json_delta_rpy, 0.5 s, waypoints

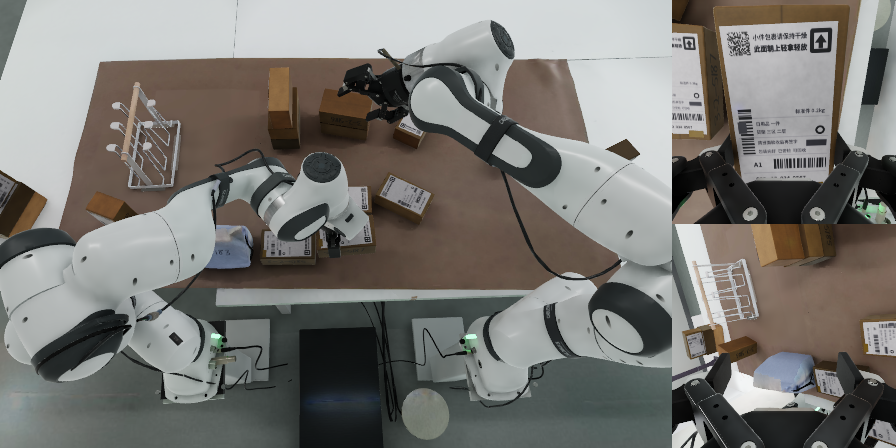R 443 -23 370, 19 68 -71, -20 -68 -70, 88. L 228 24 126, -3 -4 -100, -100 -5 3, 85. Camera -140 10 1135, 37 1 -93, -1 -100 -1

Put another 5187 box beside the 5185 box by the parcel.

{"right": {"position": {"x": 1.9, "y": 0.9, "z": -0.4}, "rotation": {"roll": 0.1, "pitch": -0.2, "yaw": 0.0}}, "left": {"position": {"x": 0.9, "y": 0.0, "z": -23.7}, "rotation": {"roll": 2.0, "pitch": -1.8, "yaw": -4.8}, "grip": 0.51}}
